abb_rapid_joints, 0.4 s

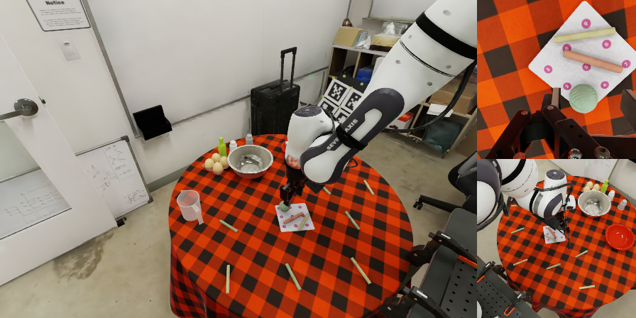R joints -5 38 5 -117 -11 156 9, 585 16 88, -1 0 -100, -1 100 0, 66. Camera 304 512 709, 59 -52 -62, -69 -73 -4
MoveAbsJ [-4.6,38.1,5.4,-117.2,-10.5,155.8,8.7], vmax, fine, tool0;
g_MoveTo 65.5;

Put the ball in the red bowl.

MoveAbsJ [-3.7,40.6,4.6,-114.5,-10.7,156.4,9.7], vmax, fine, tool0;
g_MoveTo 66.0;
